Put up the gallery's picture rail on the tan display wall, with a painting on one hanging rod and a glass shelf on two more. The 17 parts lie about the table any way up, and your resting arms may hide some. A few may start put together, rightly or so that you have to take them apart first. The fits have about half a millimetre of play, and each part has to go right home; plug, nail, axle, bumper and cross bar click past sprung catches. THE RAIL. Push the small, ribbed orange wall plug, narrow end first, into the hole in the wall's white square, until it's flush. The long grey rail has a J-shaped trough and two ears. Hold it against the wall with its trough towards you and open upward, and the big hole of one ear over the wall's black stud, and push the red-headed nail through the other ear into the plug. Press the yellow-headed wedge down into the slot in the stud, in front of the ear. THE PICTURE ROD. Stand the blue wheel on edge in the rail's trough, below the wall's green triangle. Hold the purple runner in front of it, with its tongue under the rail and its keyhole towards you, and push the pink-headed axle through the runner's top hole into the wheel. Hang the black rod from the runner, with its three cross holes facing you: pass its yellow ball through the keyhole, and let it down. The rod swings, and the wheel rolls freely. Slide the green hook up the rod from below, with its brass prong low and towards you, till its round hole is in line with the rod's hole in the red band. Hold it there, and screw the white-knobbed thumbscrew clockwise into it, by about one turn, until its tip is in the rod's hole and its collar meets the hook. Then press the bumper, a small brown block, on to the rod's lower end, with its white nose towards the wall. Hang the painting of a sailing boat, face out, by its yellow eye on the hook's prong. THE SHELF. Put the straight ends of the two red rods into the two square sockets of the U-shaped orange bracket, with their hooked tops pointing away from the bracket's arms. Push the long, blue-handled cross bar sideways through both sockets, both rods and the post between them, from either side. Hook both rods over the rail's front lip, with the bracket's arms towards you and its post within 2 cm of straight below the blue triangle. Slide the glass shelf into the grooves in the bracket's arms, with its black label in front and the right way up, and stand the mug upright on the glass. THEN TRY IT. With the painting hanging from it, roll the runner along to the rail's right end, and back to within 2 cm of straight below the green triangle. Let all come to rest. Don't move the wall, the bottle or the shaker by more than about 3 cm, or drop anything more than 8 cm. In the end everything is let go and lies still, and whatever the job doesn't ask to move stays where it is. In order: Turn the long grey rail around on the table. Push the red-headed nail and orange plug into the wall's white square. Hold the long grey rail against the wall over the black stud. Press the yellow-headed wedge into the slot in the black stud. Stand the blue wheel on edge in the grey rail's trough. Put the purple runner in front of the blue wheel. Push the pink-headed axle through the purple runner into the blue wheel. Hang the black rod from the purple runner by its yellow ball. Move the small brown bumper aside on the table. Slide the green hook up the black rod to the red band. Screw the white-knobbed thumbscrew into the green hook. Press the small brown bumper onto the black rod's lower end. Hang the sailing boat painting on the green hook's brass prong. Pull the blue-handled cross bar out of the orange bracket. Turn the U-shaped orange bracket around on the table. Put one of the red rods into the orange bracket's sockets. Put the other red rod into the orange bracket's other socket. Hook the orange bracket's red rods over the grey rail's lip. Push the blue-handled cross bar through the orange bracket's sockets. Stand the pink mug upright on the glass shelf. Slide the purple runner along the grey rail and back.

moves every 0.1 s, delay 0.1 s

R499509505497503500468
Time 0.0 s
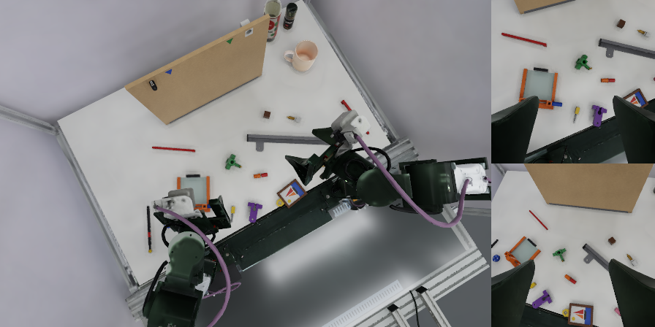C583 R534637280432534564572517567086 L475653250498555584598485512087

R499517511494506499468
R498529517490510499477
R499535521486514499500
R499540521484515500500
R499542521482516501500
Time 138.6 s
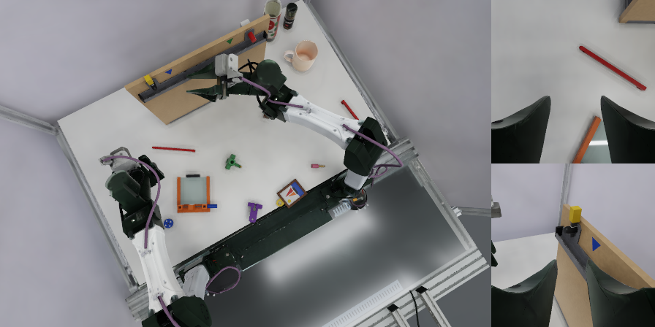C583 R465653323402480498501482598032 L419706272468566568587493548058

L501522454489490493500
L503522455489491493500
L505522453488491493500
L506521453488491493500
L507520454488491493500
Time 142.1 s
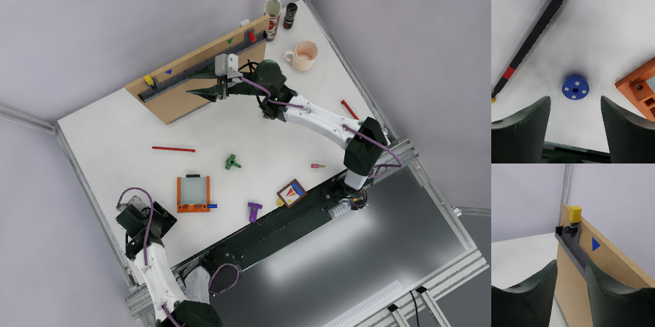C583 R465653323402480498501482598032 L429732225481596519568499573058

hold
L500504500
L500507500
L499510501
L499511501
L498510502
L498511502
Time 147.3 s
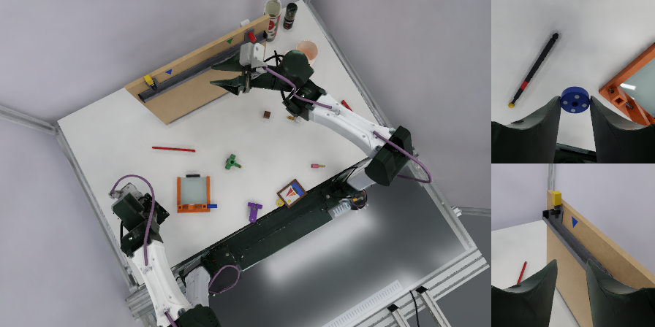C583 R483650328401489509511485598032 L424719237469592526575506566033

R543514516495509488500 L487475542506510516490
R543515516495509488500 L489474542507509517490
R543516514495509487500 L490473543507509517490
R544515512495509488500 L493471543508509517490
R543513511495508488500 L494469544508508516490
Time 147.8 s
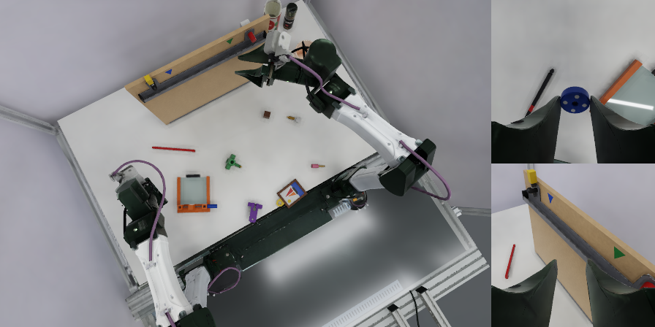C583 R501649335403500523523486596032 L422708252458582539581515557033

R543514511495508488500 L496467544509508516490
R531515508495505490500 L496475534507505513490
R531513507495505490500 L498475533508505513490
R532510507496505491500 L500473533508505513490
R539505509497507490500 L504468539510506514490
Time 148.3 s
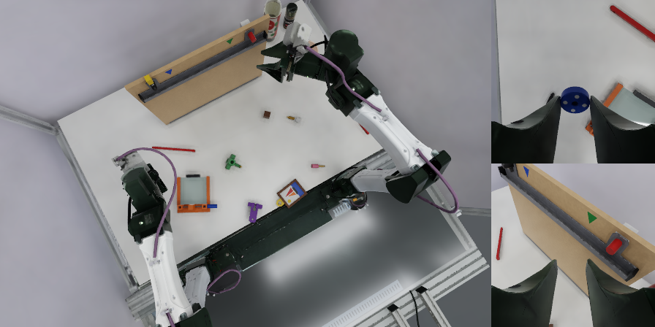C583 R513653339406511532531488594032 L423699262451573548583521552033

R532498507499505493500 L502472534509505511490
R528494504500504494500 L504471534510504511490
R525495503499503495500 L505470533510504511490
R528498504498503494500 L509465537511505512490
R523497504499502495500 L508470532510504510490
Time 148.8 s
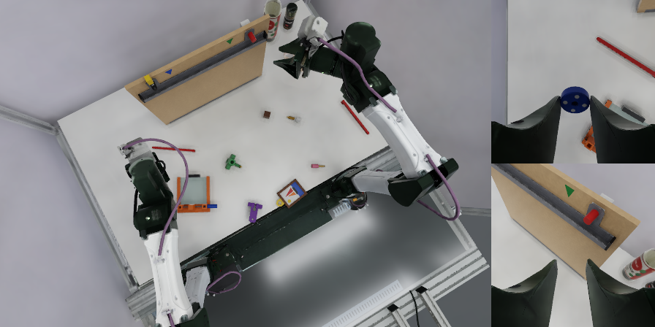C583 R526654344411520541539488591032 L427688273448561559584526548033

R514496499500500497500 L509469531511503510490
R504496494 L510469531511503510490
R501495494 L514464535512504511490
R500494494501497500500 L512470531511503509490
R499494494501497500500 L511470532512502508490
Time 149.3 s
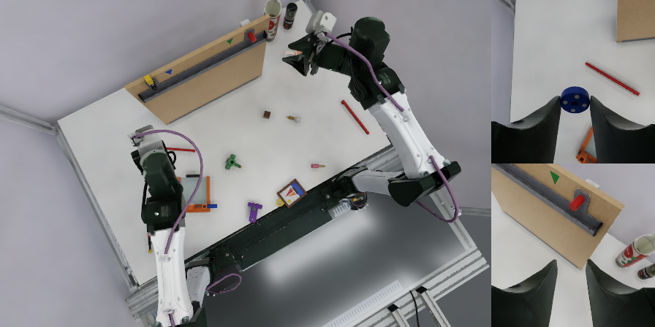C583 R530654345413524542541488591032 L433677283447550569585528545033

R499494495 L512472534512502508490
R499494496 L516469540513503508490
R500496498 L519468546515504508490
L519469548516503508490
L518471548516502508490
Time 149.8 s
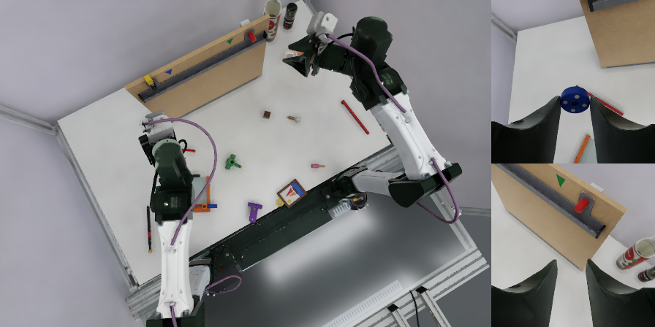C583 R530653343411523540538487591032 L438670293447540575585529545033

L513478536513501506490
L514478536513501505490
L516478538514501505490
L521475545516502505490
L519481538513502505490
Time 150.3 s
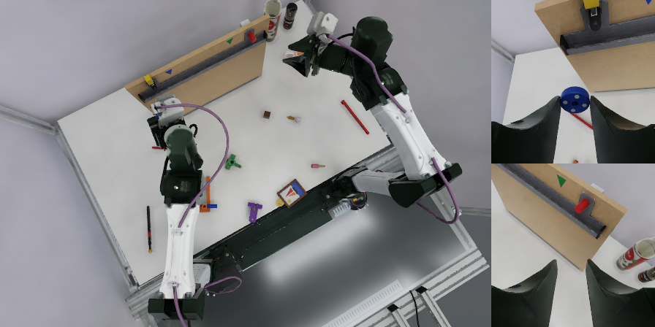C583 R530653343411523540538487591032 L445663308448526581585528546033

L521483536514502504490
L521480536515502504490
L527477541517502504490
L524481534514502503490
L526483532514502503490
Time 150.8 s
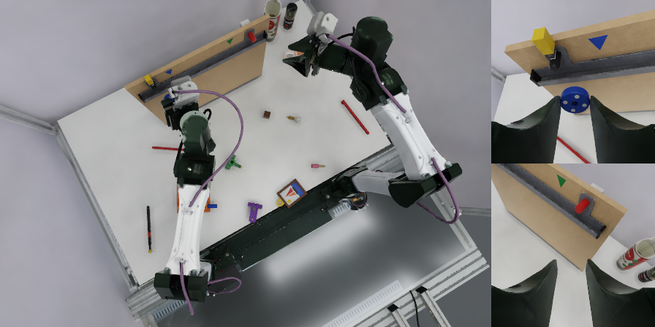C583 R530653343411523540538487591032 L454660320450515585585526545033

L527484531515501502490
L532481536518502502490
L528486529515501502490
L531488527515502501490
L532487525515501501490
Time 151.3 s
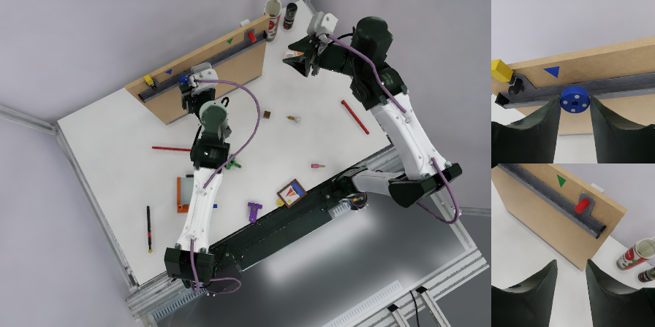C583 R530653343411523540538487591032 L462659330452505588586523545033

L538484529518502500490
L532488523515502500490
L535493520515502500490
L536494518515501499490
L541492521518501498490
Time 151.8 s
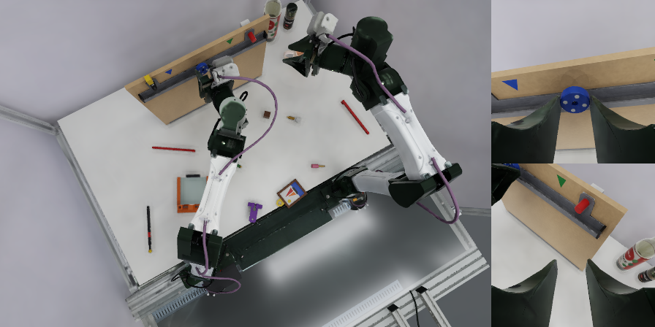C583 R530653343411523540538487591032 L474657338455493589587517546033

L534494516514501498490
L535498514514502498490
L531498511513501498490
L530495512514501498490
L525498510512500498490
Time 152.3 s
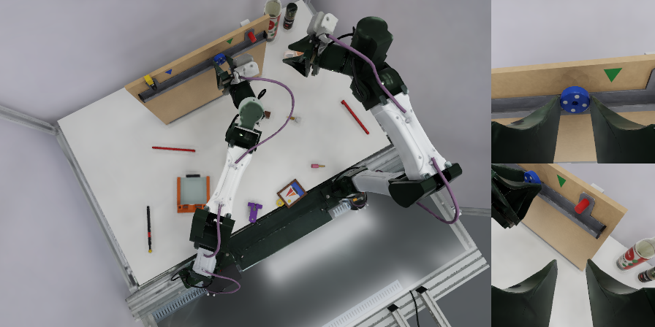C583 R530653343411523540538487591032 L487657345455481587588508547033

L523500509510501499490
L520500509509501499490
L517500509508501499490
L515501508507501499490
L514503505505501499490
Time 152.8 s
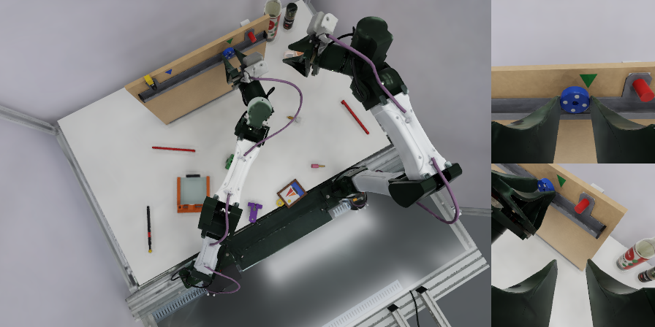C583 R530653343411523540538487591032 L492658349455475586588503547033

L510503505504501500490
L508502506503501500490
L506502508503501500490
L505504509
L506507507
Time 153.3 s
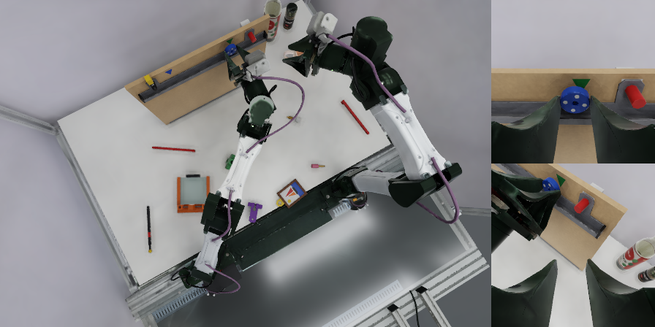C583 R530653343411523540538487591032 L493656351454472585588499547033

L506509505
L505509504
L505508504
L505508504
L505508504
L505508503
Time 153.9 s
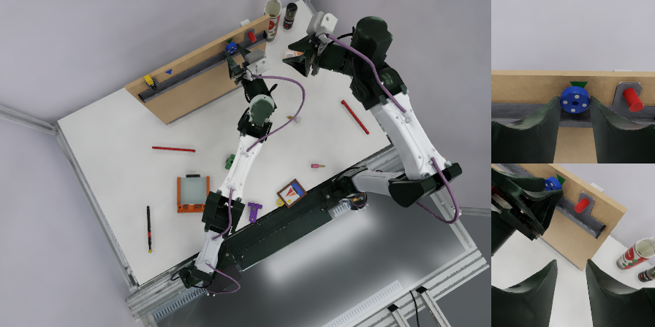C583 R530653343411523540538487591032 L493657351454472584588499547033

L505505502
L504501501
L504498500
L503497500
L503497500
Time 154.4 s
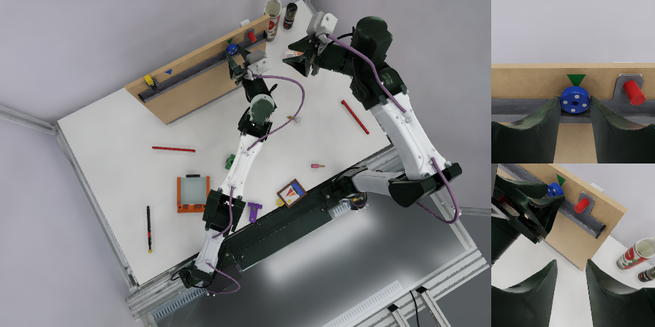C583 R530653343411523540538487591032 L494659352455473585588500547033

L502498500
hold
hold
hold
hold
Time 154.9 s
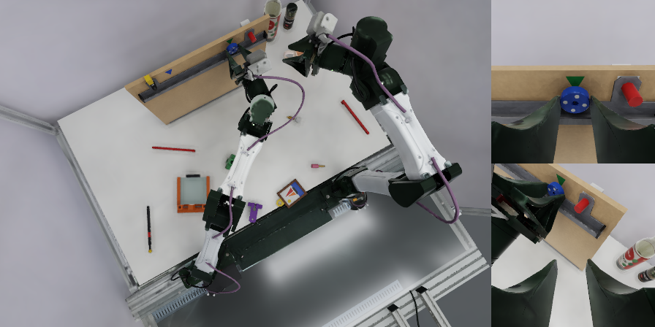C583 R530653343411523540538487591032 L494659352455472585589500547033

hold
L499502501
L499503502
L499504503501500501490
L499505503
L500504502
hold
L499498500
hold
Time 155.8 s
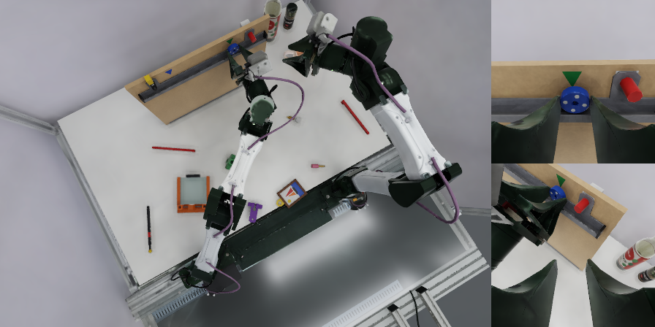C583 R530653343411523540538487591032 L494660353456471585589500546033

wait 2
L499499501
L499499502
L499500502
L499501502
L499503501
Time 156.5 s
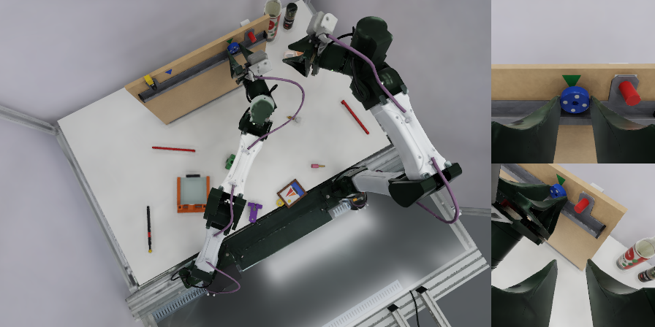C583 R530653343411523540538487591032 L494659353456470585589499546033

L498502501
L498502501
L498502501
L499502501
L498502501
L498502501
L499502501
L499501501
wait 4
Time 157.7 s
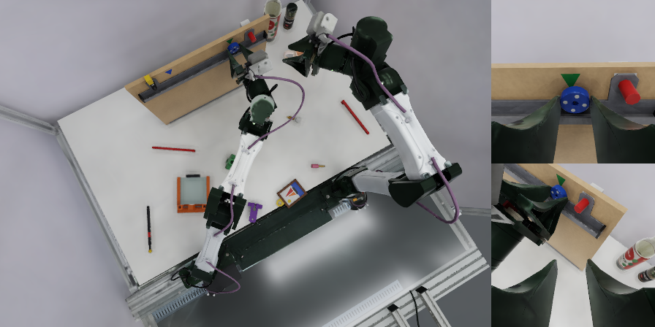C583 R530653344411523540538487591032 L495660353456470585589500546033

hold
L500501501
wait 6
L499502501
L499502501
L499503501
L499504501
L499505501
L499505501
L500506501
L499508501
L499509501
L500510501
L499511501
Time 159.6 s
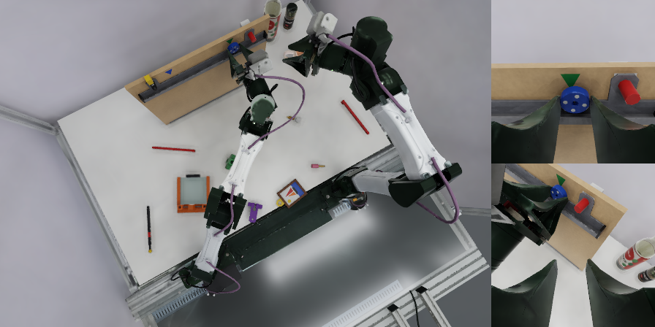C583 R530653344411523540538487591032 L495660354456470585589500546033

L499512501
L500512501
L500512501
L499512501
L500512501
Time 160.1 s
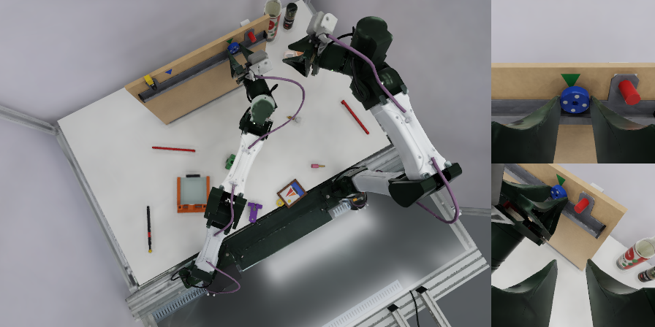C583 R530653344411523540538487591032 L495660353456470584589500547033

L500512501
L499512501
L499512501
L499509501
L499506501
L499503501
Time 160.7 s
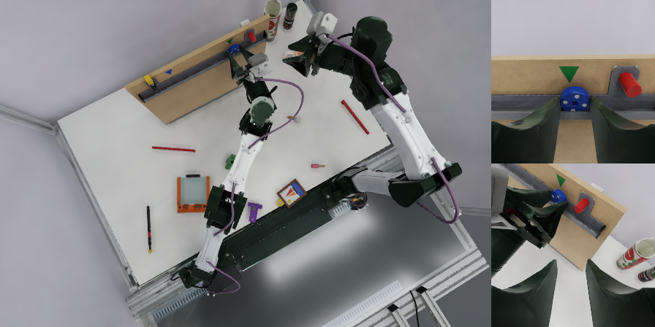C583 R530653344411523540538487591032 L495662354456470585589500546033

L498503501
L498503501
L499503501
L499503501
L499503501
L499502501
L499502501
L499502501
L499502501
L500503501
L501504501
L501504501
L501504501
L501504501
L501503501
hold
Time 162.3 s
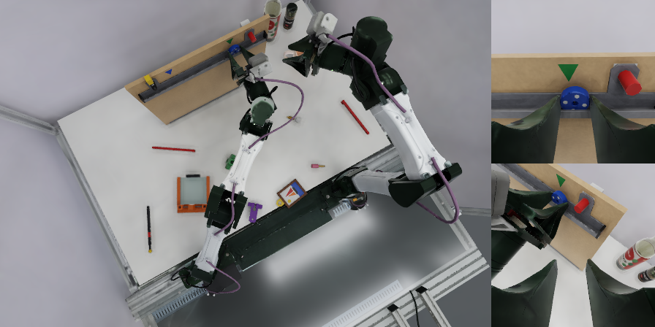C583 R530653344411523540538487591032 L495663354456470585589500546033

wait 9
L501499501
L501496501500500500490
L501496501500500500514
L501496501500501501508
L501496501500501501508
L501497500
L501497500
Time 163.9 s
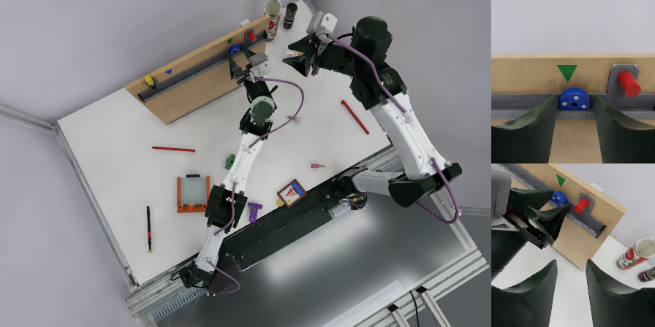C583 R530653344411523540538487591032 L495663354456470585589500546042

L501497500
L501497500
L501497500
L501497500
L501497500
L501497500
L501497500
L501497500
L501497500501500500513
L501497500501500500513
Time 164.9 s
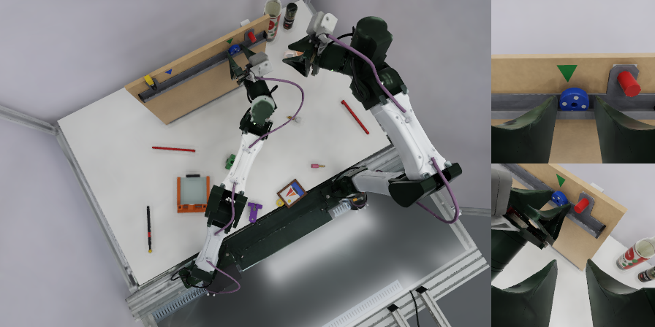C583 R530653344411523540538487591032 L495663354457470585589500546045

L500497499501500500510
L496497498
L496497498
L496497498
L496497498
L496497498
L500496492
L503495486
L511494478499500499500
L519493471497502500500
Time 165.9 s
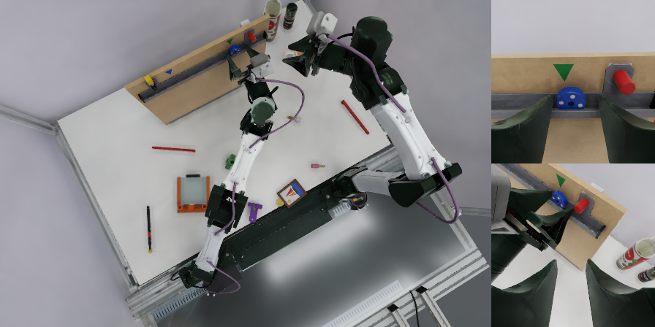C583 R530653344411523540538487591032 L496663353458469585589500545054

L532493466495506499500
L544492462494510498500
L544490469496510498500
L549484468497513496500
L549479467497515495500
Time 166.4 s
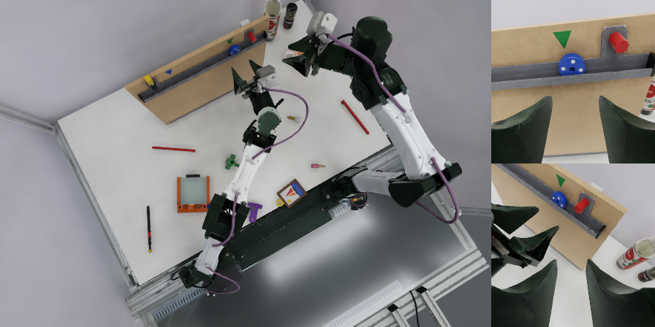C583 R530653344411523540538487591032 L501669345461479590591508541054

L545479466497515494500
L546479464496517493500
L550483461495519493500
L551489461494519493500
L550493458493519493500
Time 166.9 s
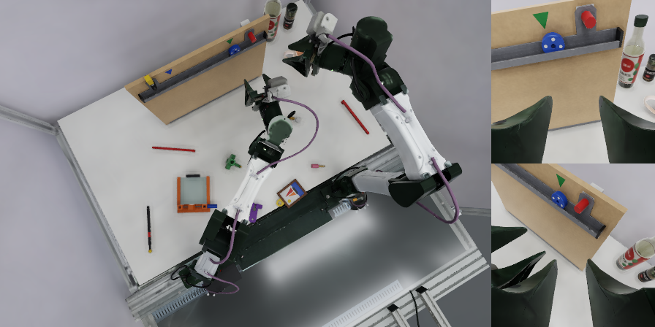C583 R530653344411523540538487591032 L511671335471491595595510530054

L548496457492519493500
L545499455491518493500
L542499453491518492500
L540500450491517492500
L537502448490517492500
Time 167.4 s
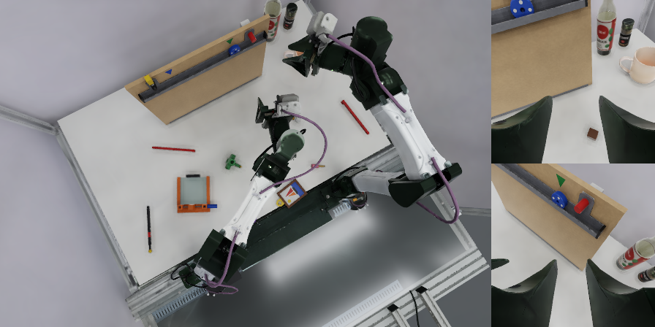C583 R530653344411523540538487591032 L521677322485507599598511514054

L531496460494513492500
L529497461494512492500
L527501458493512492500
L527507450491513493500
L526500458494511493500
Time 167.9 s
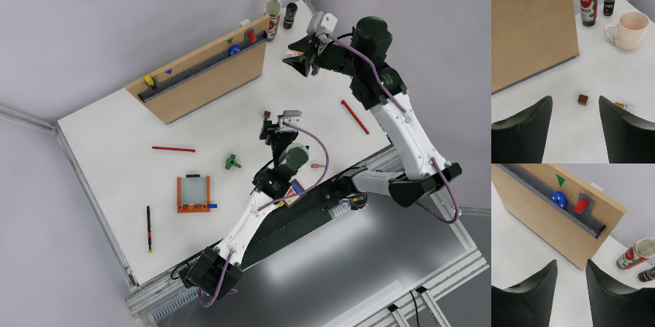C583 R530653344411523540538487591032 L525684308496524597600509502054

L525497458494511492500
L522499457494510492500
L519507449491510493500
L519501458494509493500
L518501458493509493500
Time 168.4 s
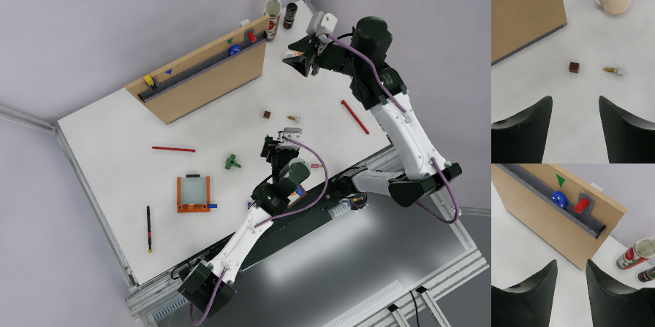C583 R530653344411523540538487591032 L528690294504536593600507493054

L516503457493509493500
L514509449490509494500
L515504458493508494500
L514504458493508494500
L510507457492507494500
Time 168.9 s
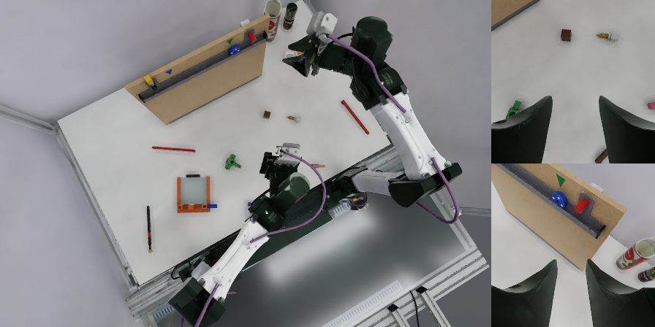C583 R530653344411523540538487591032 L528695282509547588599504487054

L508512450490507495500
L510506459493506494500
L509505459493506494500
L505509458492505495500
L502513451490506496500
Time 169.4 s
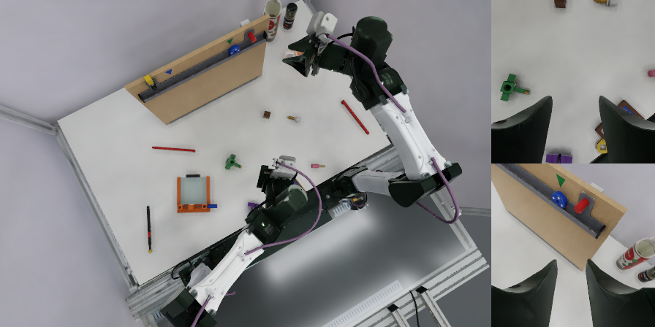C583 R530653344411523540538487591032 L526701271511556582599503484054

L506508460493506495500
L503508460492505495500
L501510460492504496500
L498514453490504497500
L501510461492504496500
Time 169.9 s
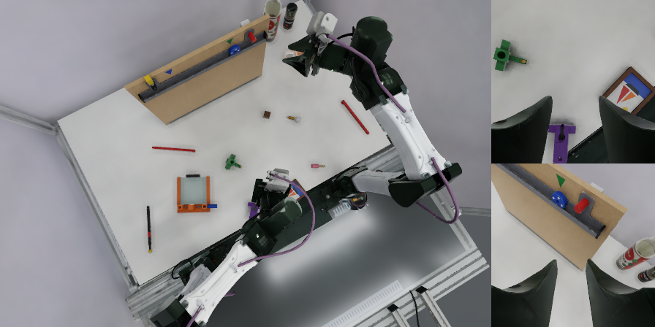C583 R530653344411523540538487591032 L522707258512566574598502482054

L499510461492504497500
L497512460491503497500
L493516454489504498500
L496512462491503497500
L494513463491503498500
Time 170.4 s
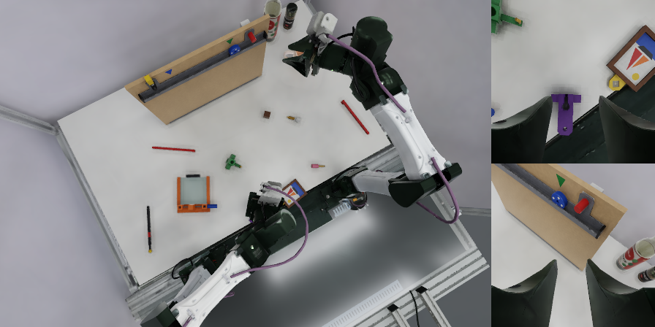C583 R530653344411523540538487591032 L516714244512575565598501481054

L494514464491502498500
L492517461491503499500
L495513467493503498500
L497511472494502498500
L499510477495502498500
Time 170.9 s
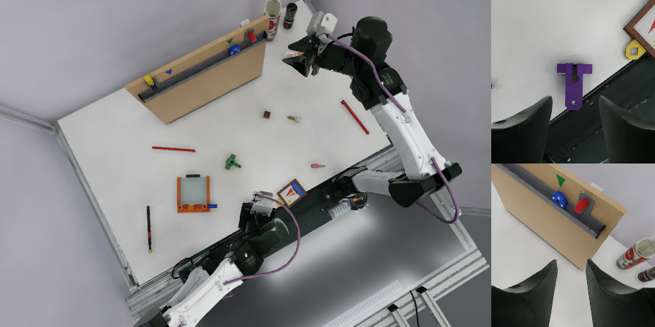C583 R530653344411523540538487591032 L510719234510581557598501481054

L500511480495502498500
L500510481496503498500
L502508484497503498500
L504504487498503497500
L506504490498503497500
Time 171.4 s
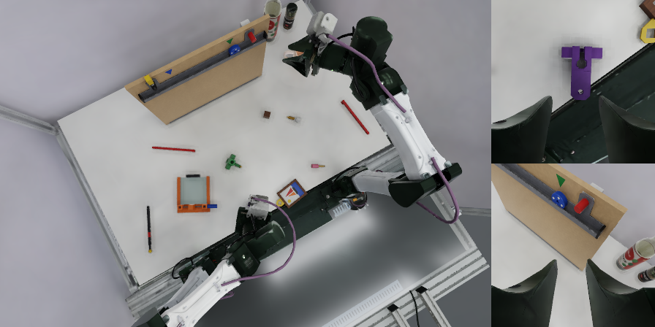C583 R530653344411523540538487591032 L508723230508584553598502482054

L506506491499503497500
L505508492499503497500
L505509493499503497500
L509505495500503496500
L511501497501502495500
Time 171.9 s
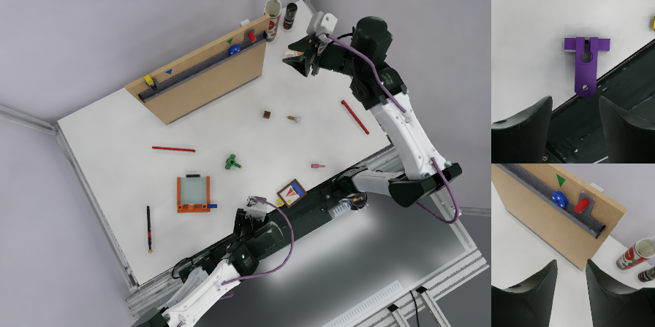C583 R530653344411523540538487591032 L506726228507586551598503481054

L511499498501502495500
L511499498501502495500
L510499498501502495500
L510499498501502496500
L509499498501502496500
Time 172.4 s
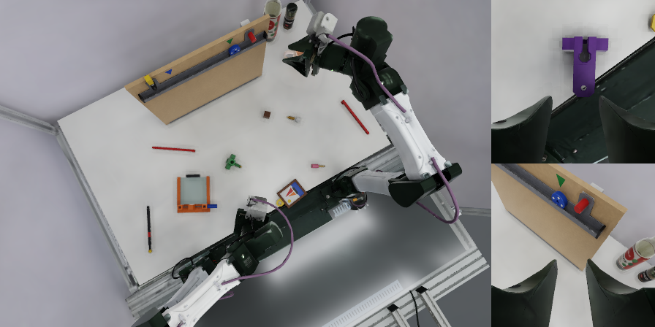C583 R530653344411523540538487591032 L507726228508586550598502481054

L507499498501502497500
L505499498
L503499499
hold
hold
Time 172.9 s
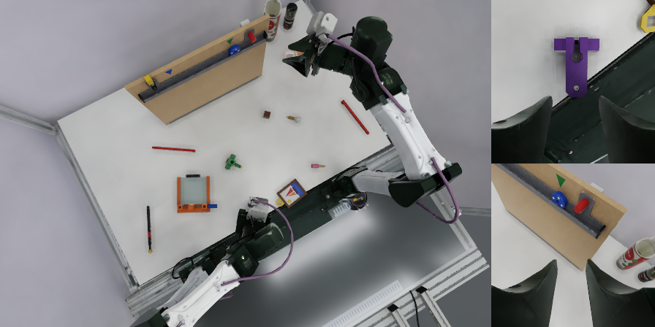C583 R530653344411523540538487591032 L509726228511585551598499480054

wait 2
L500502501
L500505503
L500508505
L500511506
L500513507
L500513508
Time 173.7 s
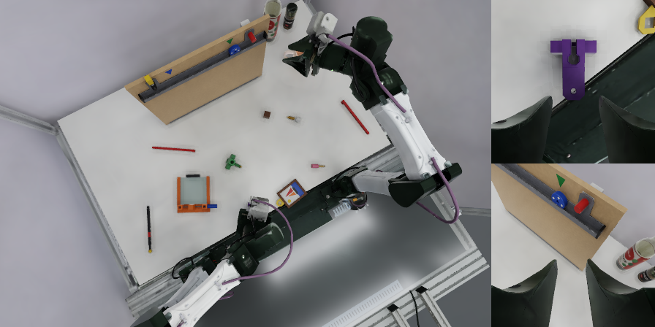C583 R530653344411523540538487591032 L509728228512585551598498480054

L499510507
L499509507
L499508508
L498509508
L497510507
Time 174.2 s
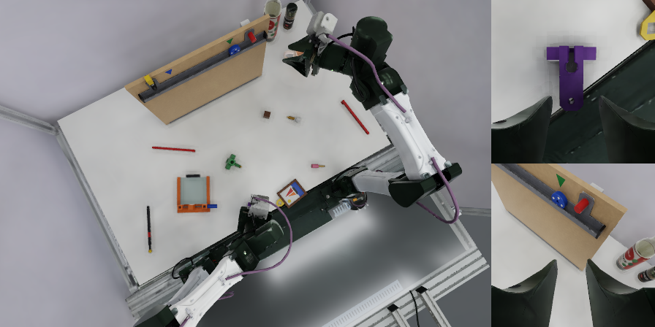C583 R530653344411523540538487591032 L510731230512585551598498480054

L498510507
L498508506
L497506505
L497503504
L496503503
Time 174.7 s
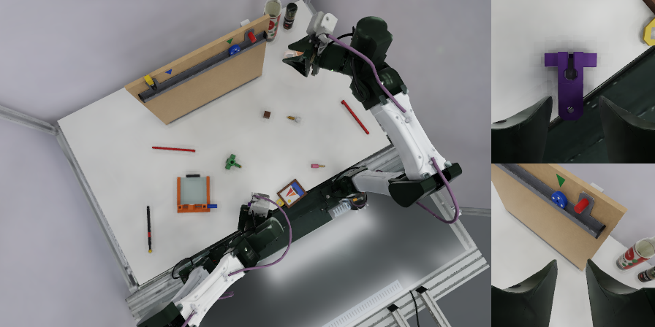C583 R530653344411523540538487591032 L511733231513585551598497480054

L496503503
L496503503
L496503502
L497502501
hold
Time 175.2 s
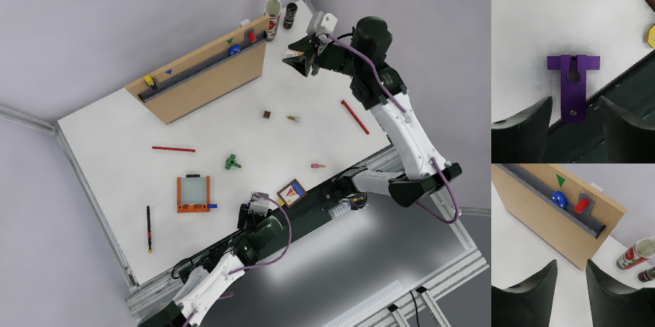C583 R530653344411523540538487591032 L510733231512585551598499480054

hold
hold
hold
L500500500500500500460
L500500500500500500460
